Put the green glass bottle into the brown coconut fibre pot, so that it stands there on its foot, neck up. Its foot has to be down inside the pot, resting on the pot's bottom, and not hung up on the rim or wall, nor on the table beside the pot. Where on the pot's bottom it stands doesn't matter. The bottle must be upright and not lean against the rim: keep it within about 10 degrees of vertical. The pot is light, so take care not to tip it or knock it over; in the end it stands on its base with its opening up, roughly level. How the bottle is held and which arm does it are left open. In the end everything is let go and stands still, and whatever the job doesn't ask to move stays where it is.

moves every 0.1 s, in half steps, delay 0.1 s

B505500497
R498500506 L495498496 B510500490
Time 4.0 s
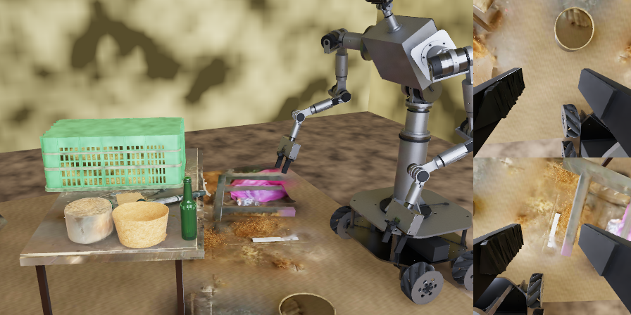C519 R560730852468594489466499594072e647635887 L652736661469595491469499595072e736630686 E500540

R497500508 L495498496 B514500484
R498500506 L497498497 B517500482
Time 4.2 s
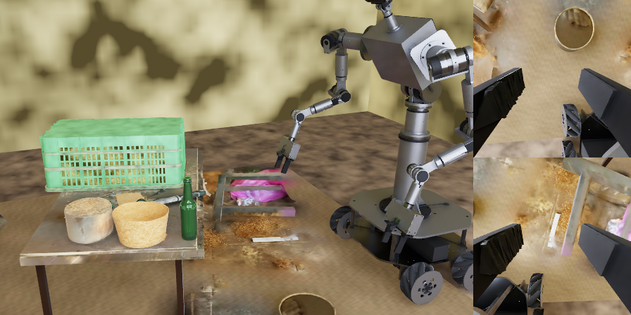C519 R560730853468594489466499594072e647635887 L651736661470595491469499595072e734630686 E500540

R499500504 B518500480
R499500504 B518500480
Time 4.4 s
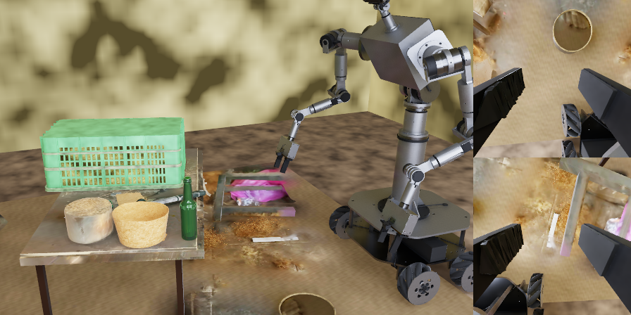C519 R558730855468594490468499595072e646635888 L646736662469595492471499596072e730629685 E500540

B518500480
B518499479
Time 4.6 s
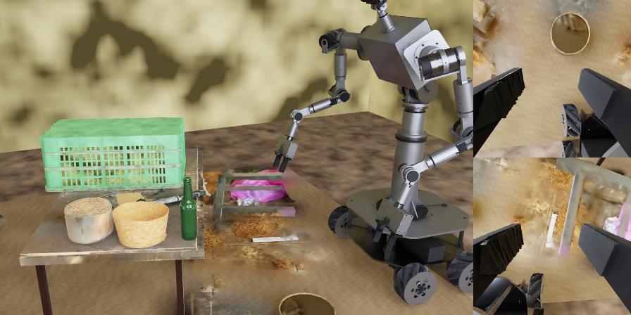C519 R557730857468594490470499595072e645635888 L641736662469595492473499596072e726629684 E500540

B518499479
B518499479
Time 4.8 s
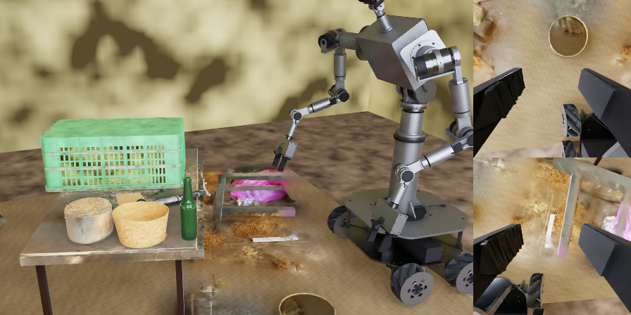C519 R556730859468594491471499596072e645635889 L637736663469595493475499597072e721629683 E500540

B518499480
B518499480
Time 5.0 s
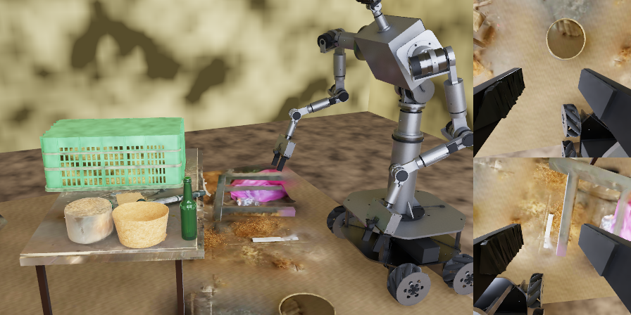C519 R555730862468594492473499596072e645635890 L631736664469595494476499597072e717629682 E500540

B518499480
B518499480
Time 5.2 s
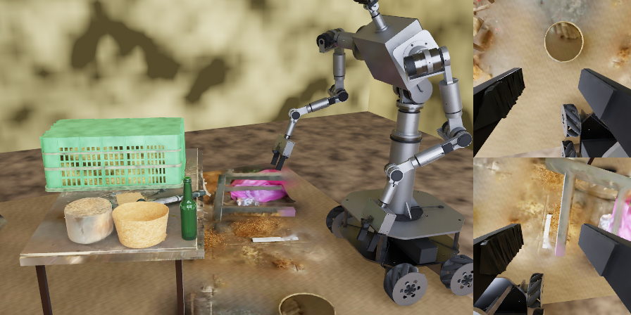C519 R554730864467594492475499597072e644635890 L627735665469595494478499598072e712629681 E500540

B518499479
B518499479
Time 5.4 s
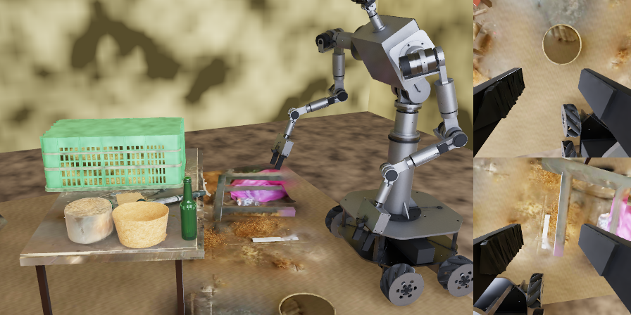C519 R553730867467594493477499597072e644635891 L622735666469595495480499598072e708629681 E500540

B518499479
B518499480
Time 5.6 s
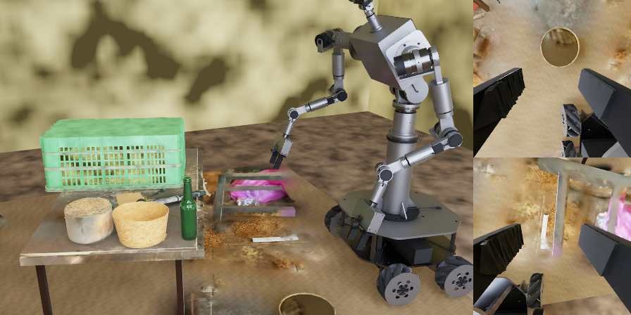C519 R552730870467594494479499598072e643635892 L617735667469595496482499598072e703629680 E500540

B518499480
B518499480
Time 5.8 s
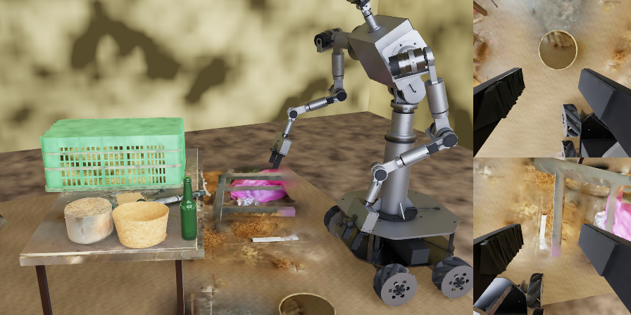C519 R552730872467594494481499598072e643635892 L612735669469595496484499599072e699629680 E500540

B518499480
B518499479
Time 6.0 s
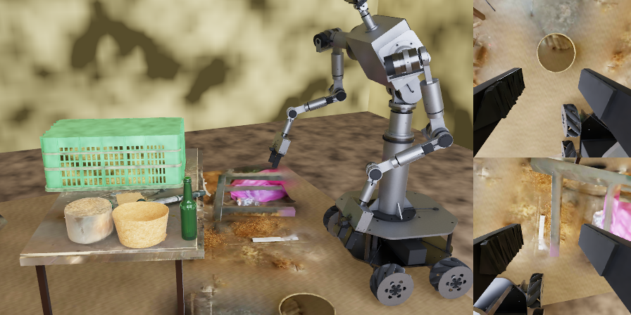C519 R551730875467594495483499599072e642635893 L607735670468595497486499599072e694629679 E500540

B518499479
B518499479
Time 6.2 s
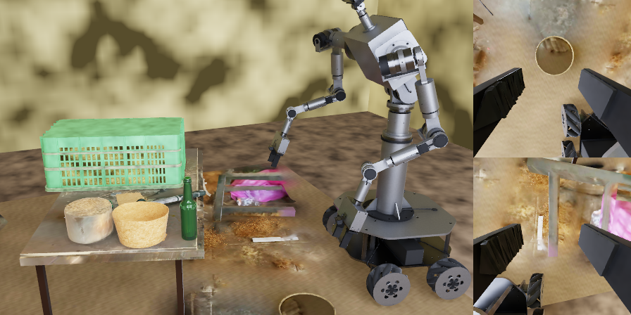C519 R550730877467594496485499599072e642635894 L603735671468595497488499599072e690629679 E500540

B518499480
B518499480
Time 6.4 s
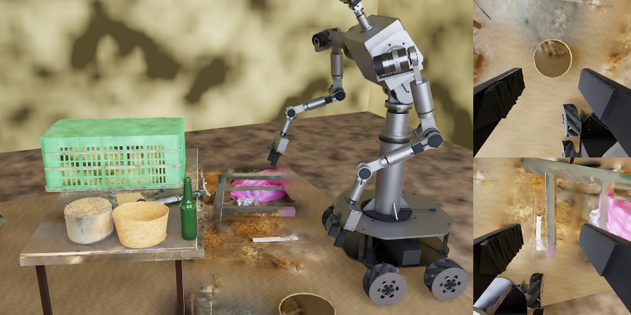C519 R549730880467594496487499599072e642635895 L598735673468595498490499599072e685629679 E500540

B518499480
B518499480
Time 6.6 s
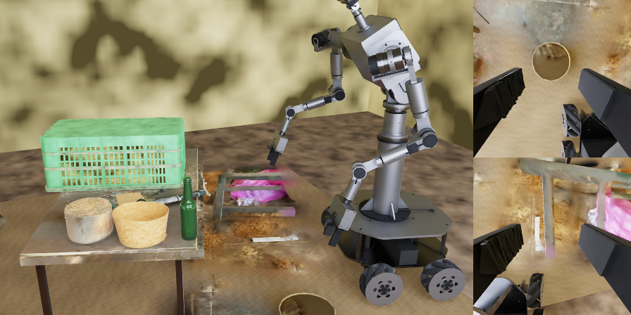C519 R549730882467594497489499599072e641635896 L593735675468595499492499600072e680629679 E500540

B518499479
B518499479
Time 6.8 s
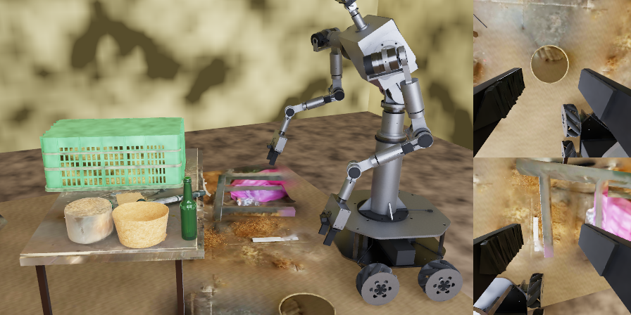C519 R548730885467594497491499600072e641635896 L589735676468595499494499600072e676629679 E500540

B518499479
B518499479
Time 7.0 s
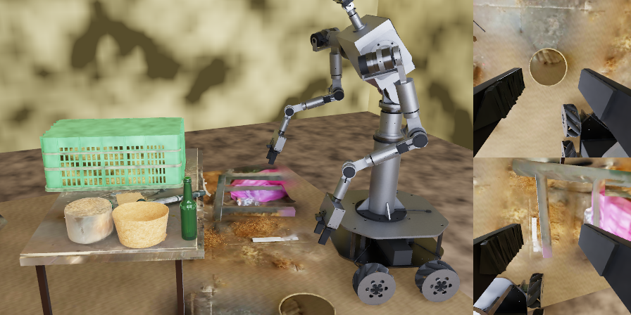C519 R548730888467594498493499600072e641635897 L584735678468595500496499600072e671629679 E500540

B518500480
B518500480
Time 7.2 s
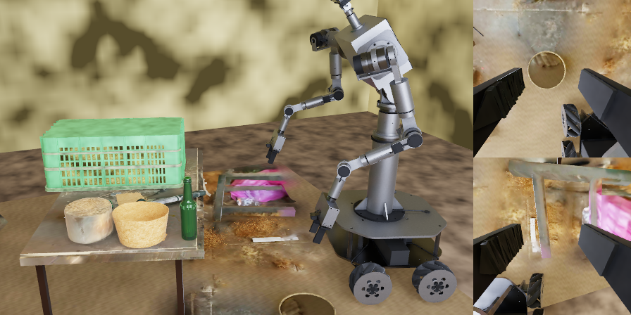C519 R547730890467594499495499600072e640635898 L579735680468595500498499600072e667629680 E500540

B518500480
B518499480
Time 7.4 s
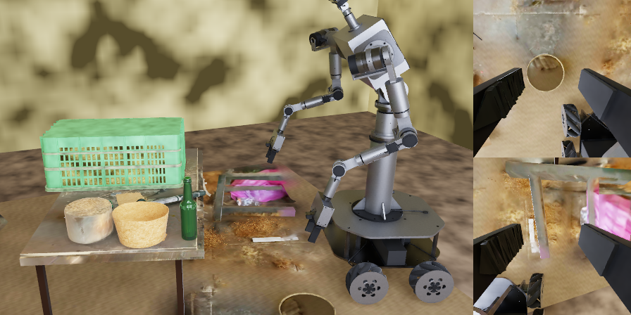C519 R547730893467594499497499600072e640635899 L575735682468595501500499600072e662629680 E500540

B518499479
B518499479
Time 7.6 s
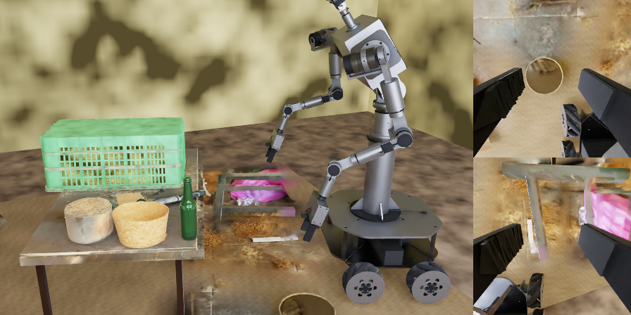C519 R546730895467594500498499600072e640635899 L570735684468595502502499600072e658629680 E500540

B518499479
B518499479
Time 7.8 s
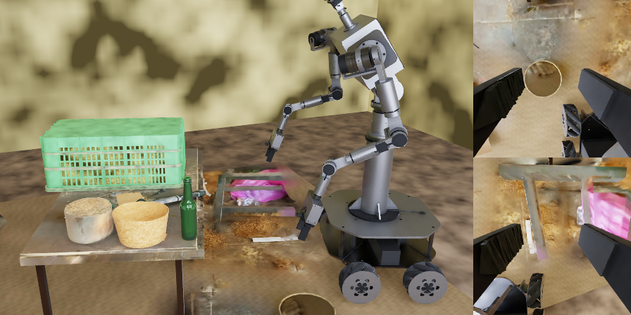C519 R546730898467594501500499600072e640635900 L566735687468595502504499600072e653629681 E500540

B518499480
B518499480
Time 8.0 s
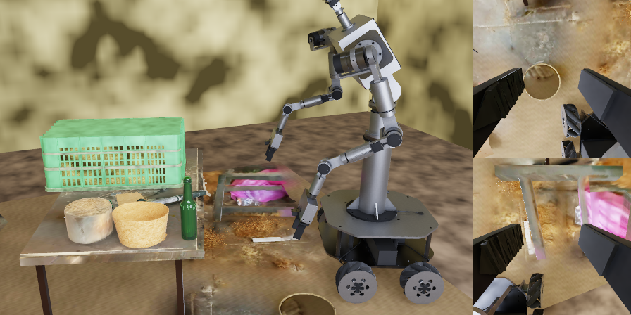C519 R546730901467594501502499600072e639635901 L561735689468595503506499600072e648629681 E500540

B518499480
B518499480
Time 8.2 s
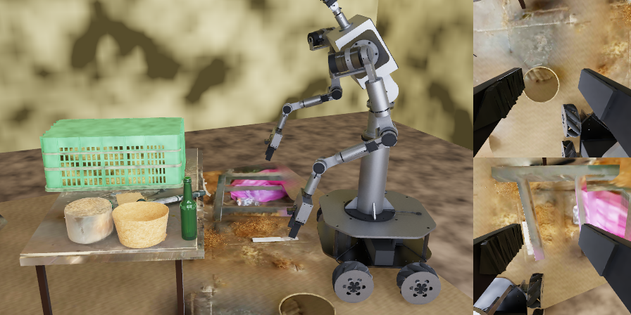C519 R546730903467594502504499600072e639635902 L557735691468595504508499600072e644629682 E500540

B518500480
B518500480
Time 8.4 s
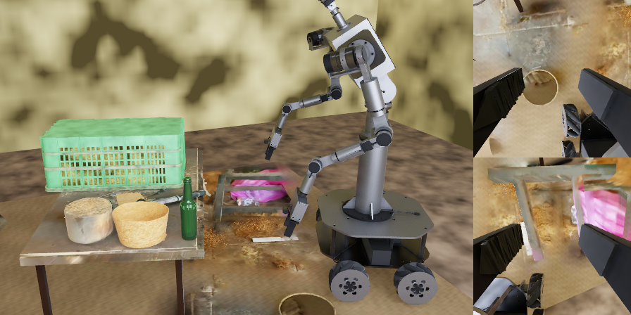C519 R546730906467594503506499600072e639635903 L553735694469595504510499600072e639629683 E500540

B519500479
B519499479
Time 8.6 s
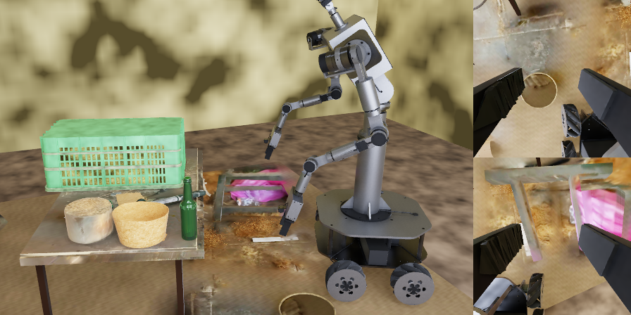C519 R545730909467594503508499600072e639635904 L549735696469595505511499599072e635629684 E500540

B519499479
B518499479
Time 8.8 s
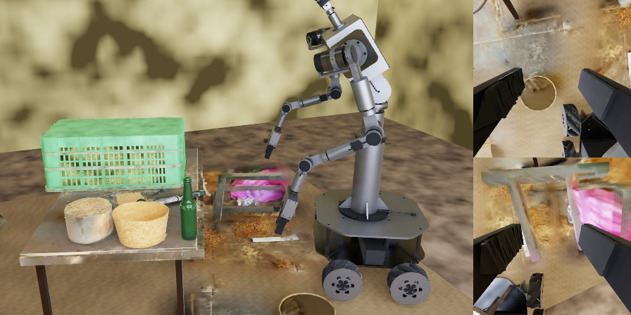C519 R545730911467594504510499599072e639635904 L544735699469595505513499599072e630629685 E500540

B518499479
B518499480
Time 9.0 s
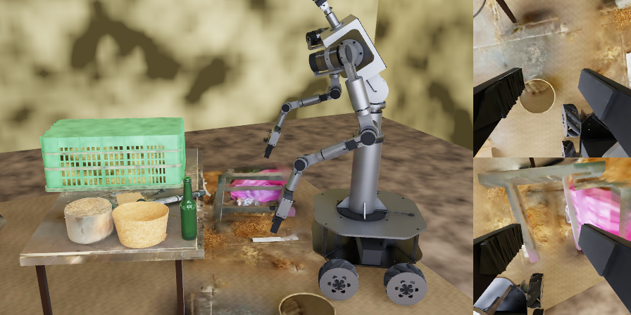C519 R545730914467594505512499599072e638635905 L540735702469595506515499599072e626629686 E500540

B518499480
B518500480
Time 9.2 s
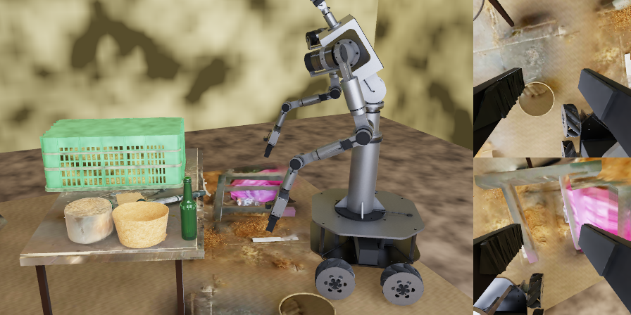C519 R545730917467594505514499599072e638635906 L536735705469595507517499598072e621629687 E500540

B518500480
B518500480
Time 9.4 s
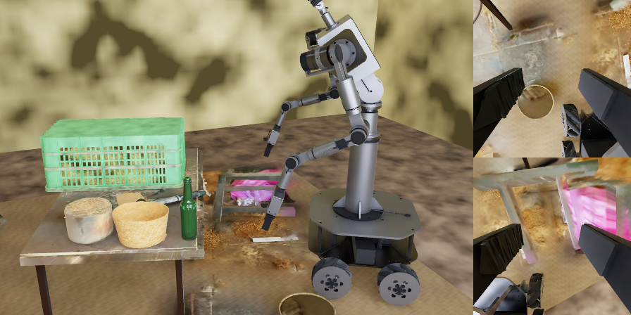C519 R545730919467594506516499599072e638635907 L532735707469595507519499598072e617629688 E500540

B518499479
B519499479
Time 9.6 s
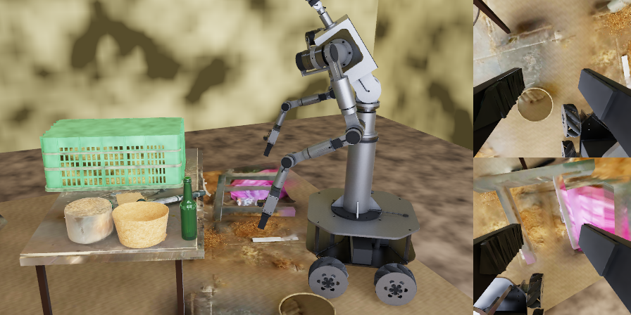C519 R546730922467594507518499598072e638635908 L528735710469595508521499598072e613629689 E500540

B519499479
B519500479
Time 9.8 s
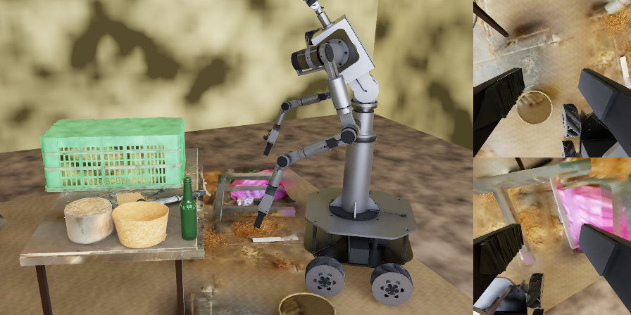C519 R546730925467594507520499598072e638635909 L524735713469595508523499597072e608629691 E500540

B518500480
B513500485
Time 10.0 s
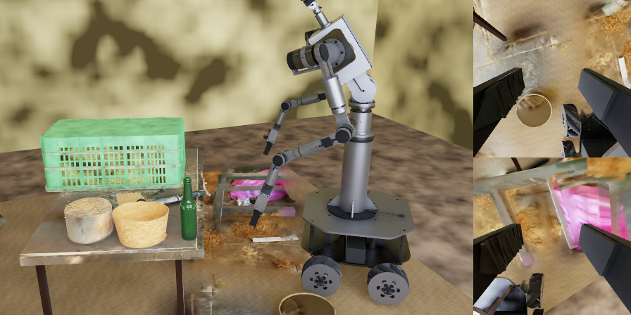C519 R546730927468594508522499598072e638635910 L520735717470595509525499597072e604629692 E500540

B508500491
hold
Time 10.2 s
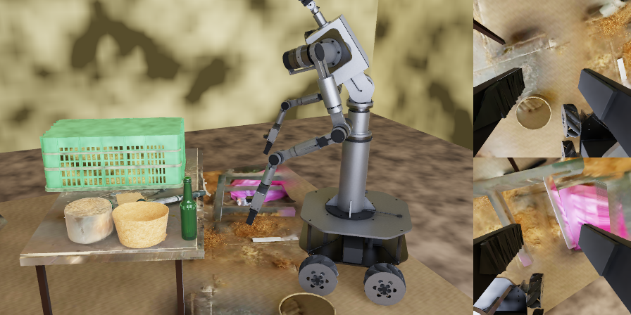C519 R546730930468594508524499597072e638635910 L517735719470595510527499596072e600629693 E500540

hold
hold
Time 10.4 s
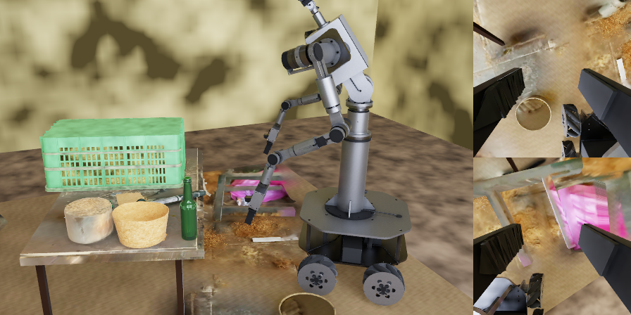C519 R547730930468594509524499597072e638635910 L516735720470595510527499596072e599629694 E500540

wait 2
L497488497499498502500
L494474491499494504500
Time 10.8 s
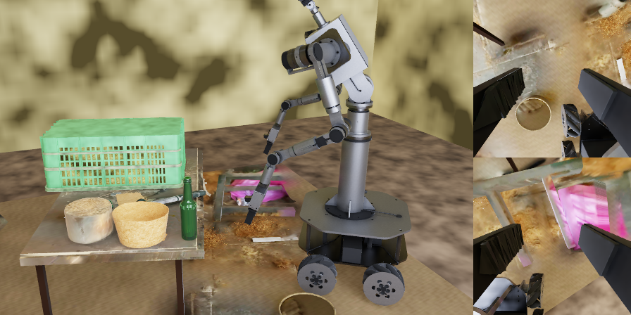C519 R547730930468594509524499597072e638635910 L515735720469595509527499596072e600629694 E500540

L487450481499490511500
L483430471498486515500e533472475
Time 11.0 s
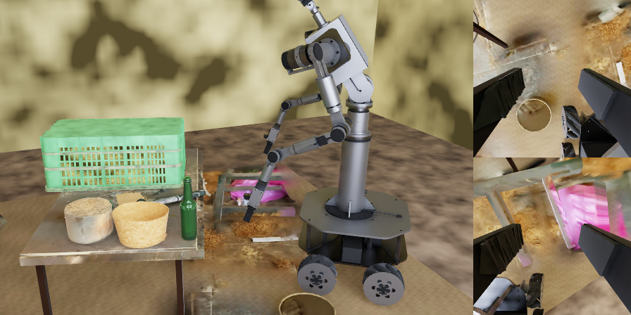C519 R547730930468594509524499597072e638635910 L514731719466594508525500597072e601628694 E500540

L480410462499480519500e540466469
L474396455497480521500
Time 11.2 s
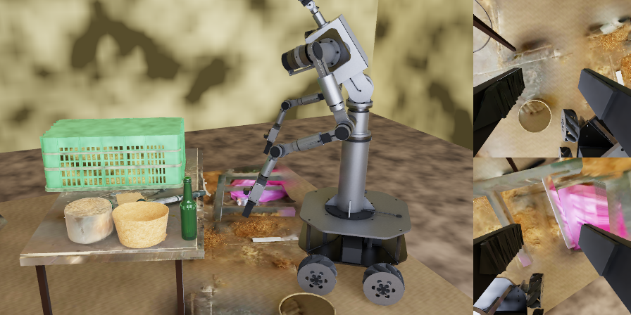C519 R547730930468594509524499597072e638635910 L511722716460591505518502598072e605626692 E500540

L472396447495478522500
L468396446496478524500
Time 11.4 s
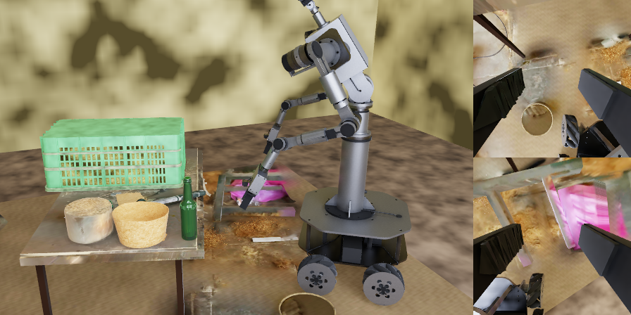C519 R547730930468594509524499597072e638635910 L508711711452588501510505599072e610622692 E500540

L467398442498478523500e525470475
L464402439498478523500e513474462
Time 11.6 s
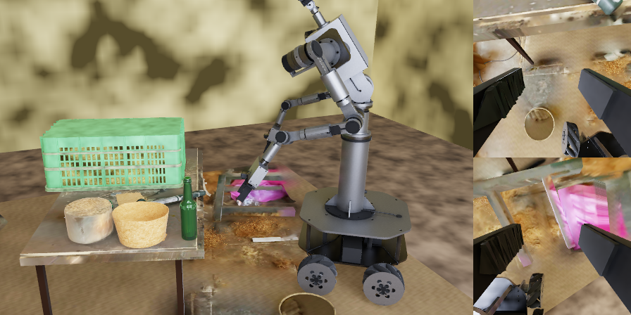C519 R547730930468594509524499597072e638635910 L504700704444583495500506600072e614620692 E500540

L460406432495480522500
L457410428497478521500
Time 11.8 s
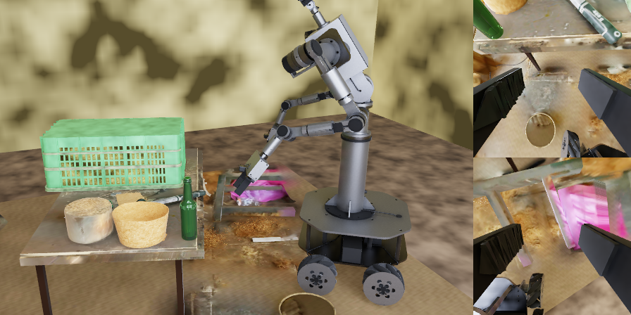C519 R547730930468594509524499597072e638635910 L500689697438578489492507599072e615617689 E500540

L454414423498476523500
L451420421496476524500e485498467
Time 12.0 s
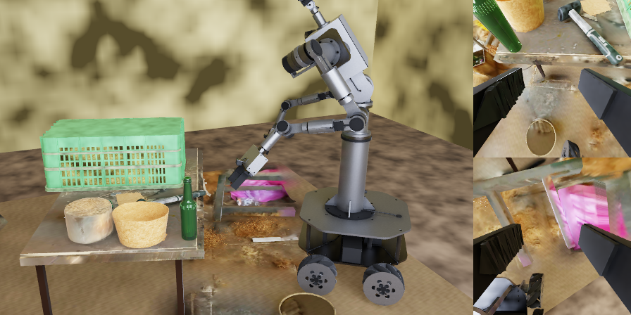C519 R547730930468594509524499597072e638635910 L495680690433573483483507598072e616617689 E500540

L446428417496478524500e473498449
L443434413495480522500
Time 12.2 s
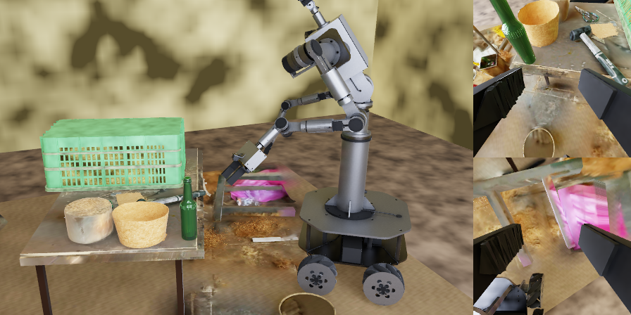C519 R547730930468594509524499597072e638635910 L490672681429566476473506596072e614617686 E500540

L442442407495478522500
L439448404496478524500
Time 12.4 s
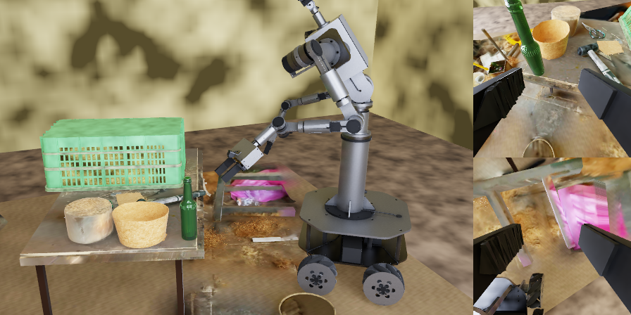C519 R547730930468594509524499597072e638635910 L484665671426560469465505593072e611618683 E500540

L446464415497480521500e459516475
L452474425498484517500e461512475
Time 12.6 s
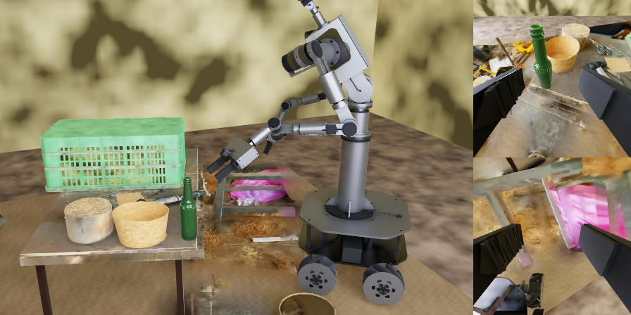C519 R547730930468594509524499597072e638635910 L478660661424553462457503590072e607621683 E500540

L466484447497490511500
L479490464498492509500
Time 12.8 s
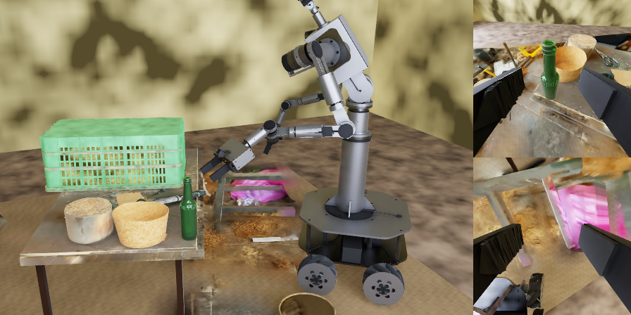C519 R547730930468594509524499597072e638635910 L473657654423548457452501588072e603622680 E500540

L490498484
L497500497e496496491
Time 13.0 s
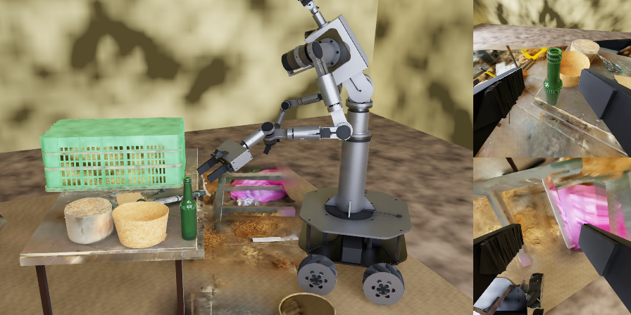C519 R547730930468594509524499597072e638635910 L471657651423546456450500587072e601623681 E500540

Le498494490
hold
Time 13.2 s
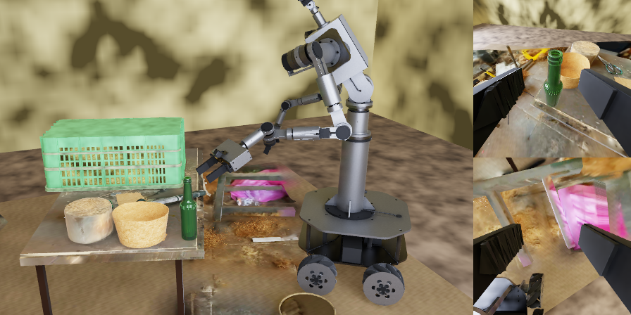C519 R547730930468594509524499597072e638635910 L471656651423545455450499586072e601623680 E500540

hold
hold
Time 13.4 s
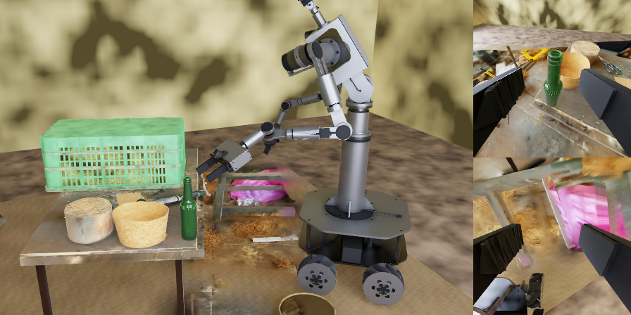C519 R547730930468594509524499597072e638635910 L471656651423545456450500587072e601623680 E500540

L486508495
L472514488
L449524476
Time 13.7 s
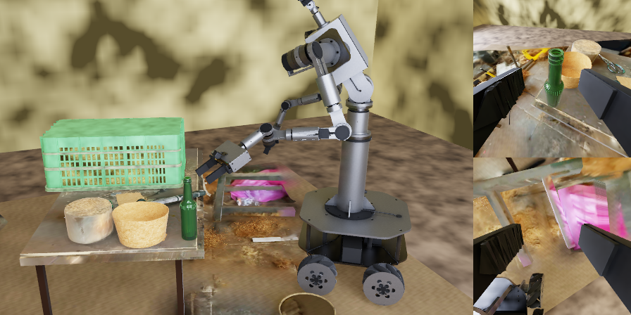C519 R547730930468594509524499597072e638635910 L469658650423546455450501587072e599624679 E500540

L430532466
L433528470
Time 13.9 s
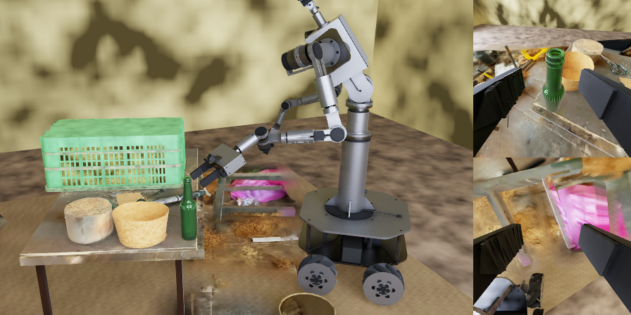C519 R547730930468594509524499597072e638635910 L463661647423546455450501587072e594625678 E500540

L442524475
L458518482
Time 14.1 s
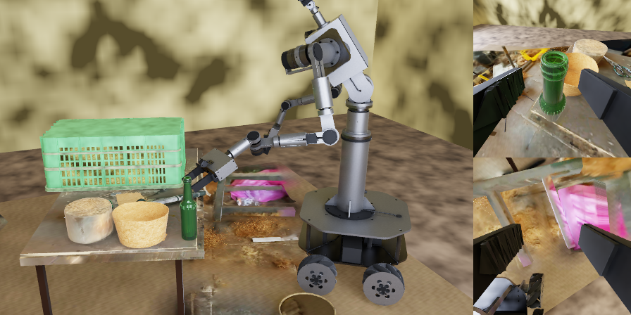C519 R547730930468594509524499597072e638635910 L457664644423546455450501587072e587627676 E500540

L472510486
L486504495
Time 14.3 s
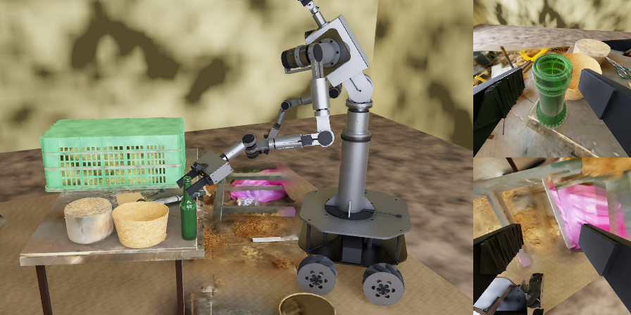C519 R547730930468594509524499597072e638635910 L453666643423546455450501587072e583628676 E500540

L496500499
hold
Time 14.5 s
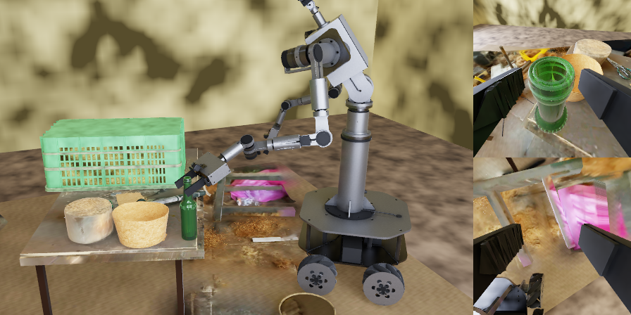C519 R547730930468594509524499597072e638635910 L452666642423545455450501587072e582628675 E500540

hold
L500500500500500500460
